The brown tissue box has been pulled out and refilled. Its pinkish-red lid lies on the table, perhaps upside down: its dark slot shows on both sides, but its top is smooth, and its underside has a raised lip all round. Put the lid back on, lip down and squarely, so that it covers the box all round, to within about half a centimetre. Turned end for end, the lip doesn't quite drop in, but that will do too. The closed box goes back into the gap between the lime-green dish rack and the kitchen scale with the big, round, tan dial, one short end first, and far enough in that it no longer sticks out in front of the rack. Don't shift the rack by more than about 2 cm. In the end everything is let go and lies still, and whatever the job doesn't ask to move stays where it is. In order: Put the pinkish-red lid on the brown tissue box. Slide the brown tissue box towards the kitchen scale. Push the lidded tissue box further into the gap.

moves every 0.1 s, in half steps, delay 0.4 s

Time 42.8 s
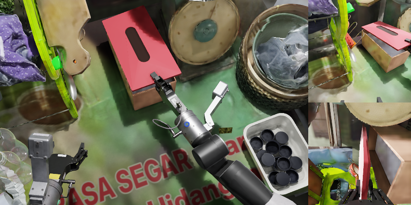C567 R500734368445509583506600492015e592726255 L446730318507558581600500491069e416679189

R494502506
R496502505
hold
hold
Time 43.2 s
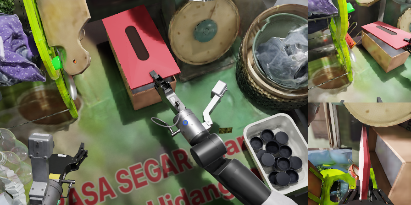C567 R499734369445510583505600492015e591726256 L446730318507558581600500491069e416679189

R498504499
hold
hold
hold
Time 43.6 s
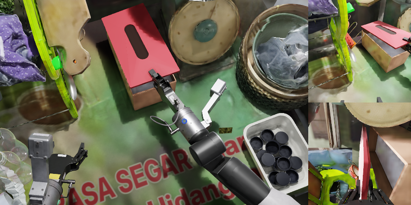C567 R499734370445510583506600492015e591726257 L446730318507558581600500491069e416679189

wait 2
R501504498
R499506497
R499508497499502502490
R499510497
R501510496
R501510496
R501510496
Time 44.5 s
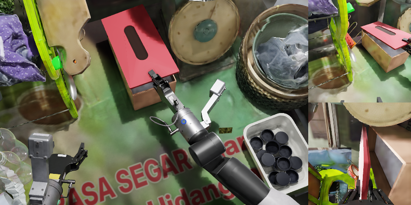C567 R498735370446510583506599492015e591726257 L446730318507558581600500491069e416679189

R501508498500502500490
R501508498e507498509
R501508498e509498510
R502506501
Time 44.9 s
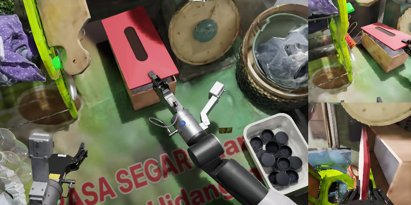C567 R498736369446510584505600491015e591726257 L446730318507558581600500491069e416679189

R502504501
R502506501
R502506501
R502504501
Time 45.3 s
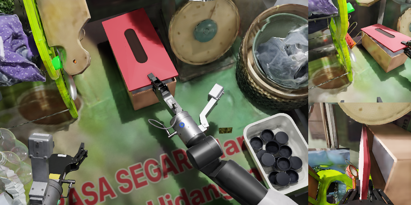C567 R498738369446510584505599491015e591726258 L446730318507558581600500491069e416679189

hold
hold
hold
hold
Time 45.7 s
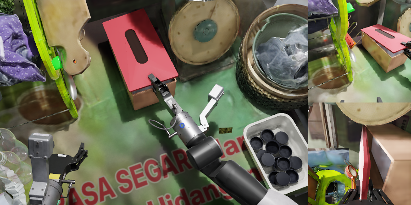C567 R498739369447510584505599491015e591726258 L446730318507558581600500491069e416679189

R499498502486500491516
R499496502472500482516
R499488504471500479516
R498486506473500480506
R499490504472500482505
R499490502472500482500
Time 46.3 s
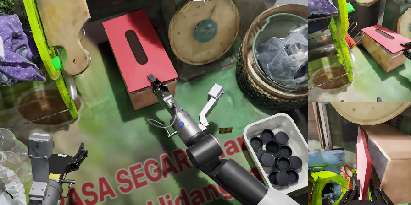C567 R498740369447520583510598483022e591726259 L446730318507558581600500491069e416679189

R501490492484500490500
R504486482
R507500479
R510508478501504498500
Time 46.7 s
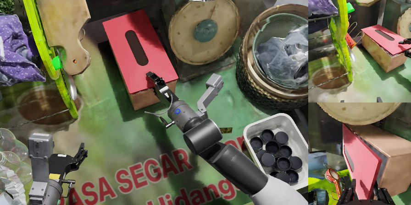C567 R498741369452546575524589461034e589725266 L446730318507558581600500491069e416679189

R513508475501506498500
R507508473500504500500
R508512477502514501489
R510516478506522502489
